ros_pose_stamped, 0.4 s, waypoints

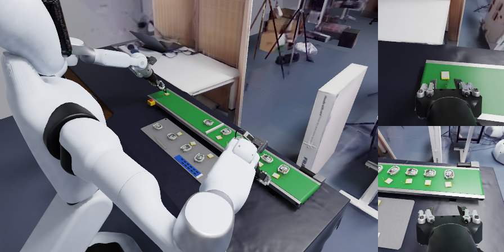R 537 -378 125, 61 5 -79, 8 -100 0, 65. L 711 492 92, 58 6 -82, 10 -99 0, 47. Camera -115 -723 854, 53 62 -58, 76 -65 1
right_pose: {position: {x: 0.5366, y: -0.3780, z: 0.1252}, orientation: {x: -0.946, y: -0.039, z: -0.322, w: 0.015}}
right_gripper: {position: 0.0653}
left_pose: {position: {x: 0.7105, y: 0.4918, z: 0.0920}, orientation: {x: -0.952, y: -0.047, z: -0.303, w: 0.016}}
left_gripper: {position: 0.0472}

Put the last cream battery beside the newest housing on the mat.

right_pose: {position: {x: 0.5365, y: -0.3782, z: 0.1250}, orientation: {x: -0.946, y: -0.038, z: -0.322, w: 0.015}}
right_gripper: {position: 0.0660}
left_pose: {position: {x: 0.7365, y: 0.4940, z: 0.0688}, orientation: {x: -0.952, y: -0.047, z: -0.303, w: 0.015}}
left_gripper: {position: 0.0461}
